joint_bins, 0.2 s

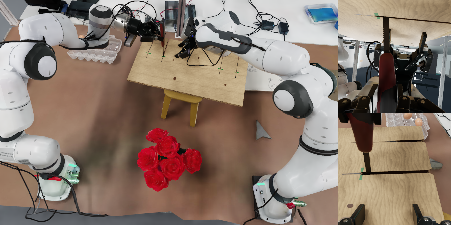R joints 20 34 18 -89 33 146 -71, 620 -6 257, 11 63 -77, 98 -18 0, 71. L joints -2 35 -21 -88 -75 106 -67, 611 80 358, -19 -97 -16, 98 -18 -11, 30. Camera -206 -18 1196, 44 3 -90, 9 -100 2

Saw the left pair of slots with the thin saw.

128 128 128 128 128 128 128 203 127 131 128 132 129 128 126 0
